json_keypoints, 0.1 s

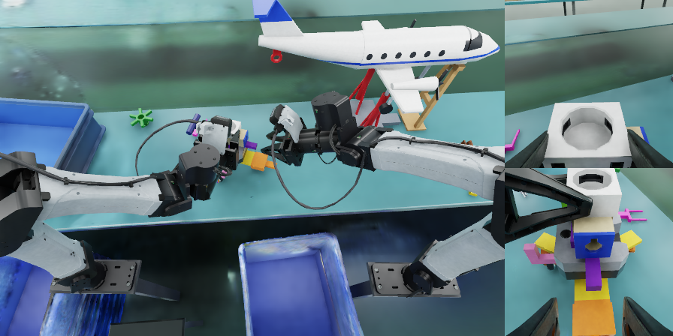R 298 -38 163, 27 83 -49, 95 -30 2, 44. L 319 67 184, 95 -26 -18, -27 -96 0, 48. Camera -85 -3 714, 49 1 -87, 1 -100 -1
{"right": {"points": [266.1, -136.9, 222.4, 268.2, -28.0, 162.9, 328.8, -47.2, 163.9]}, "left": {"points": [205.0, 98.4, 205.0, 309.7, 34.0, 183.5, 327.9, 99.5, 183.7]}}

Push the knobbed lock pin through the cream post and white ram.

{"right": {"points": [251.2, -170.2, 234.4, 245.6, -60.4, 173.8, 316.0, -81.2, 174.2]}, "left": {"points": [205.0, 98.4, 205.0, 310.0, 35.0, 183.6, 327.6, 98.5, 183.7]}}
